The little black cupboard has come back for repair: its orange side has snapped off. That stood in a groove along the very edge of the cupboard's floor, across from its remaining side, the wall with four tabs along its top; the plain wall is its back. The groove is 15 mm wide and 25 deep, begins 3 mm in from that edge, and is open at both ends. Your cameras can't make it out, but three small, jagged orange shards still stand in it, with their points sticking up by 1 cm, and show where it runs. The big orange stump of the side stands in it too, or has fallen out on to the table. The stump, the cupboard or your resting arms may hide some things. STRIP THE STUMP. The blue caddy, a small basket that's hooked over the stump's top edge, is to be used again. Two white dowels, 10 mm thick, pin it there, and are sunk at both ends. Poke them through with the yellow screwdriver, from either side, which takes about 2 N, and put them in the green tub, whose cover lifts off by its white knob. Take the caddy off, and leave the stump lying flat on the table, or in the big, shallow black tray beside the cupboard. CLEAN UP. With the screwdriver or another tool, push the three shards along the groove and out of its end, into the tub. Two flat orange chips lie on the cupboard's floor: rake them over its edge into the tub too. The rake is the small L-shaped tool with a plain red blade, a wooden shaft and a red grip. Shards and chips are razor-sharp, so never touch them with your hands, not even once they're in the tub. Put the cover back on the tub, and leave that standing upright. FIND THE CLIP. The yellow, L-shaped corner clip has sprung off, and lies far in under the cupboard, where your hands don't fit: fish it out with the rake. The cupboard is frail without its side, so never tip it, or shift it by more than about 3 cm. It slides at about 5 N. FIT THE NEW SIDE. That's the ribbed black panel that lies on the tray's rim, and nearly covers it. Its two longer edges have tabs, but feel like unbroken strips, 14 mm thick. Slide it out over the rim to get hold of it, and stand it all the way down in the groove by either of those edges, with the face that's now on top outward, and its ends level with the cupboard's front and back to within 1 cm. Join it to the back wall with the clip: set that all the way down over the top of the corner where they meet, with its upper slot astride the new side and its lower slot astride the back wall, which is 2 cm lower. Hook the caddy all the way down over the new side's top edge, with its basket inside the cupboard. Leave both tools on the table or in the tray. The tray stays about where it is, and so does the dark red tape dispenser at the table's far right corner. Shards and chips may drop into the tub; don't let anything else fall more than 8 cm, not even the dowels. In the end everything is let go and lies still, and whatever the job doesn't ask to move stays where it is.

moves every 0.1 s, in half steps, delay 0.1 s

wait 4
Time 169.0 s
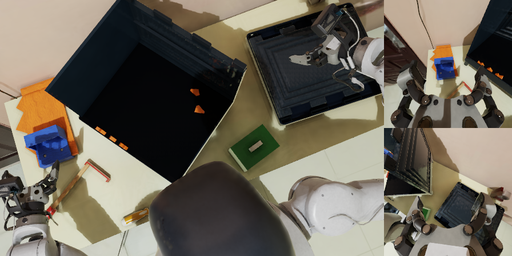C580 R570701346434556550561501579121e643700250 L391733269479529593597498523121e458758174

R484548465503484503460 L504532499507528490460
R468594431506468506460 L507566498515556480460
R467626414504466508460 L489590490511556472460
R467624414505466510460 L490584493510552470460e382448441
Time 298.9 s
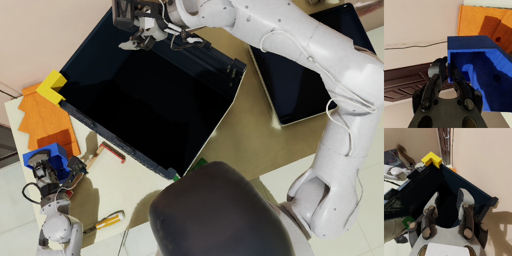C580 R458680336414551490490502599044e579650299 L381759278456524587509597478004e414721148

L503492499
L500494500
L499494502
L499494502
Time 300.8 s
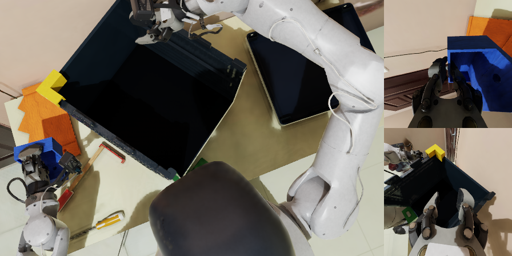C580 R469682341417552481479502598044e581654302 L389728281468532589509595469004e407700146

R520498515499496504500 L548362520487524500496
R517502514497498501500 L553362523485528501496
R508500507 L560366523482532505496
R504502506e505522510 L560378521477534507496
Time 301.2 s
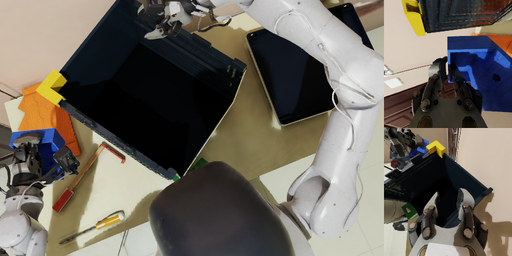C580 R472681343417551478476502597044e583657304 L400706285485541590505591459004e405678149

Re507524511 L576390524473538506496
L582394526473540506496
L593404530474544508496e536400570
L599412532475544511496e539412582
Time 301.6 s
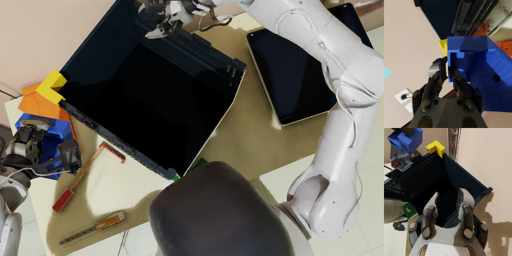C580 R472681343417551478475502597044e583660305 L417684289509558581488581443004e412648159

L605428540477544514496
Re504518508 L607438547478542516496
Re503522509 L599474565476532522496
L592500580475526526496
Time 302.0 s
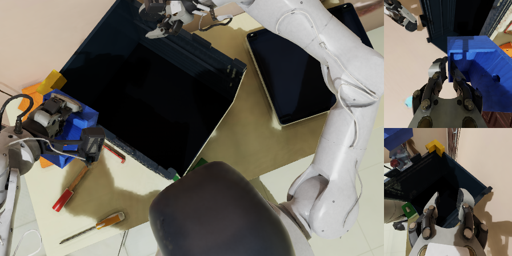C580 R472682343417551478476502597044e584661306 L439671297525573564462568438004e422632178

L565548567465514531496
L533576553458504533496
L510592535456498532496
L496592524459496529496e595510608
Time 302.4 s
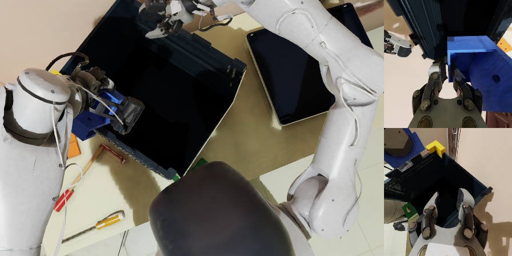C580 R472682343417551478476503597044e584663306 L451683309511592537443536426004e441626206

Re502518507 L486584510463494524496e589516590
Re501520509 L479576501465492524496
L477560499471492518496
L485552500477494514496
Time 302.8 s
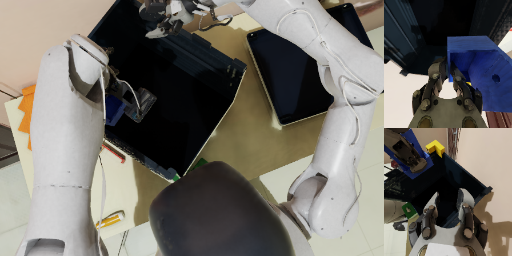C580 R472682343417551478476502597044e584665307 L450696309497599515442511419004e454629221

L485534501484496510496e540524538
L491526501489498507496e537518529
L487510502496496507496
Re501512504 L491502501
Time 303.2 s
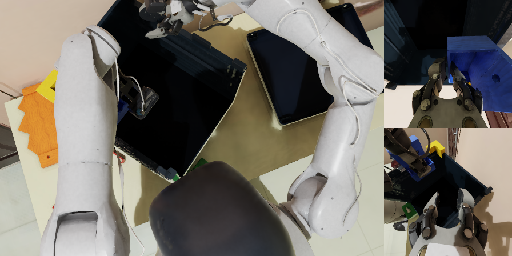C580 R472682343417551478476503597044e584665307 L449703309491600504443499418004e461634228

Re501512504 L496498501
L496500501
L496500501
L496500501
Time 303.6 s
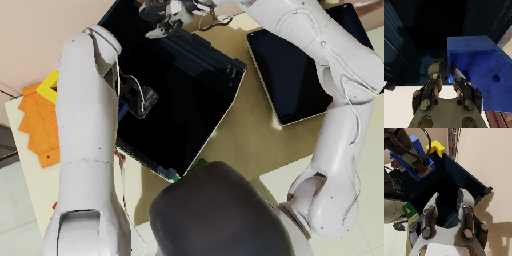C580 R472682343417551478476503597044e584667308 L448703309491599504443498418004e461634228

L496500499
L496500501
L496500501
L496498501
L496498501
L496500501
L496500501
L496500501
L496500501
L496500501
L496500499
L496500499
L496500501
L496498501
L496498501
L496498501
L496498501
L496498501
L496498501
L490500497
L487502494
L490504493
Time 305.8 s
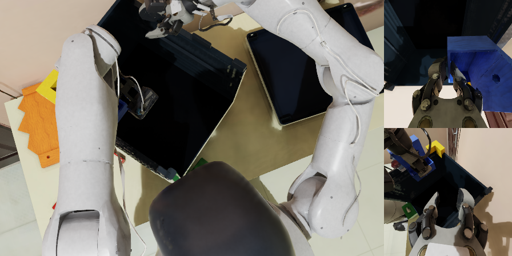C580 R472682343417551478476503597044e584667308 L448703309490599504444498417004e461634228

L492506493497500501496
L492508493e511498499
L493506496
L495508496
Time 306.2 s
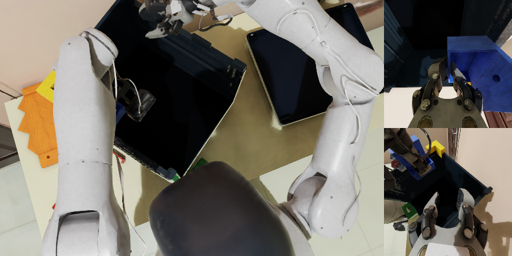C580 R472682343417551478476503597044e584667308 L446704307490599503444497417004e461633228

L498512499
L499512497
L501514498
L501516498
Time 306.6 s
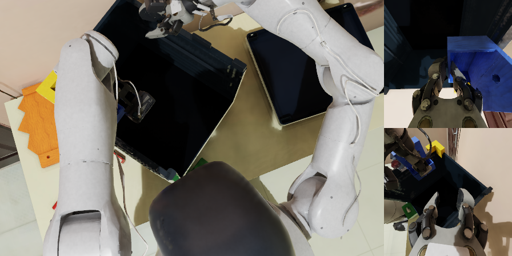C580 R472682343417551478476503597044e584667308 L446706307489599503444496417004e462633228

L501514498
L501514498e510500501
L501514498e512500502
L496512499
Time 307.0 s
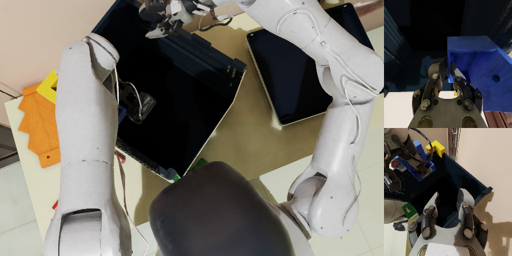C580 R472682343417551478476503597044e584667308 L446709307490599503444497417004e462633228

L496512499
L498514499
L501514498
L503514499
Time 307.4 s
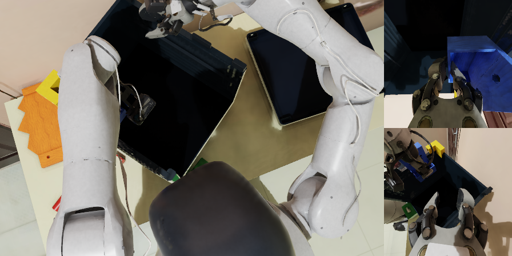C580 R472682343417551478476503597044e584667308 L446711307489599503444496417004e463634228

L503516499
L501514498
L501514498
L500516500
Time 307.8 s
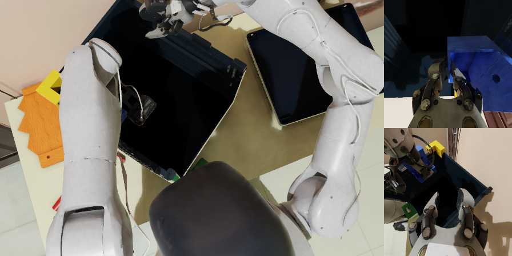C580 R472682343417551478476503597044e584667308 L446713307489599503444496417004e462634229

L501514498
L501514498
L503516499e508502502
L503514499e510502503
